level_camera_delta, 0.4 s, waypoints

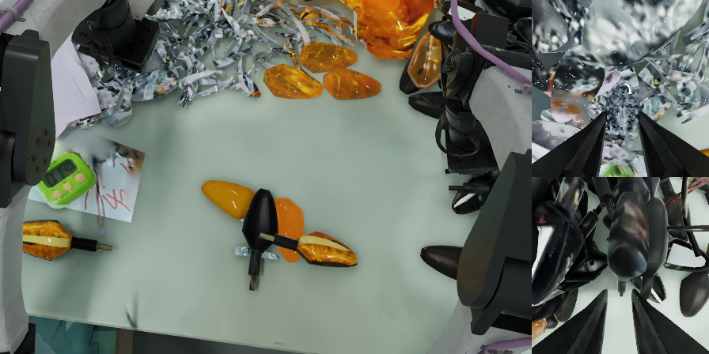R 366 775 334, 41 91 0, -4 2 -100, 30. L -132 802 478, 6 99 8, 94 -2 -34, 41. Camera 839, 8 93 35, 100 -9 0

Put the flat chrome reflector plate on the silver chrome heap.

R500500500500500500501 L500507501500498503459
